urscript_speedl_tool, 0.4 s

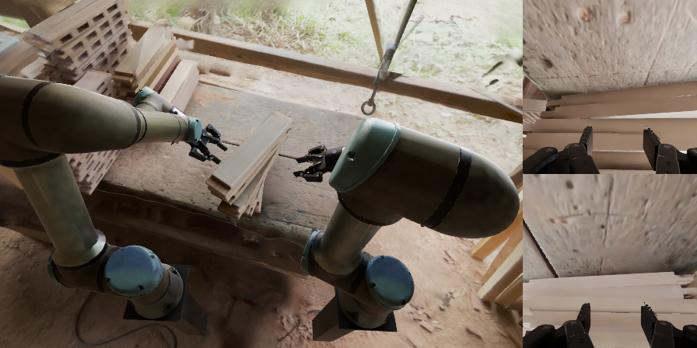R 134 832 594, -80 57 19, -23 0 -97, 56. L -133 830 646, 77 57 -28, 34 0 94, 55. Camera 939, 1 83 56, 100 -1 0

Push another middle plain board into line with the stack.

speedl(in_tool([-0.057, -0.194, -0.027, 0.03, 0.01, 0.04]), a=5) # right
rq_move(94) # right
speedl(in_tool([-0.051, -0.247, -0.026, -0.08, 0.00, -0.06]), a=5) # left
rq_move(95) # left
